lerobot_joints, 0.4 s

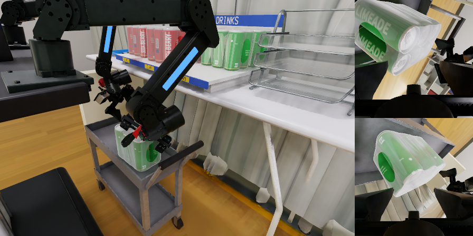R joints -13 174 42 65 -57 -25, 226 -169 -147, 36 76 -54, -52 64 56, 86. L joints -20 166 63 35 55 134, 249 -2 -135, -12 -84 -52, 36 -53 77, 85. Camera -86 -667 205, 61 65 -45, 73 -68 2
{"right_j1.pos": -13.2, "right_j2.pos": 174.1, "right_j3.pos": 41.9, "right_j4.pos": 64.8, "right_j5.pos": -57.0, "right_j6.pos": -25.3, "right_grip.pos": 100, "left_j1.pos": -20.4, "left_j2.pos": 165.6, "left_j3.pos": 63.0, "left_j4.pos": 35.2, "left_j5.pos": 54.7, "left_j6.pos": 133.5, "left_grip.pos": 99}

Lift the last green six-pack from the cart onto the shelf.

{"right_j1.pos": -11.1, "right_j2.pos": 179.1, "right_j3.pos": 44.8, "right_j4.pos": 70.4, "right_j5.pos": -56.0, "right_j6.pos": -20.1, "right_grip.pos": 100, "left_j1.pos": -21.1, "left_j2.pos": 169.4, "left_j3.pos": 67.5, "left_j4.pos": 34.1, "left_j5.pos": 53.6, "left_j6.pos": 135.8, "left_grip.pos": 100}
